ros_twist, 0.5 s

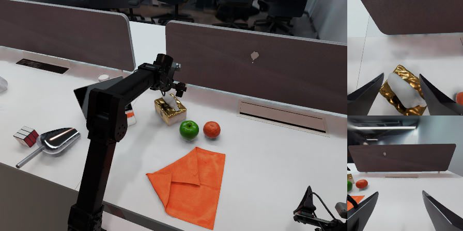R 246 -296 180, 100 2 3, 2 -100 1, 88. L 605 244 114, 64 -7 -77, -9 -100 1, 78. Camera -72 19 697, 66 21 -73, 30 -95 0

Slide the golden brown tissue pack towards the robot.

right_twist: {linear: {x: 0.000, y: 0.000, z: 0.000}, angular: {x: 0.00, y: 0.00, z: 0.00}}
right_gripper: {position: 0.088}
left_twist: {linear: {x: 0.076, y: -0.005, z: -0.101}, angular: {x: 0.00, y: 0.01, z: 0.02}}
left_gripper: {position: 0.077}
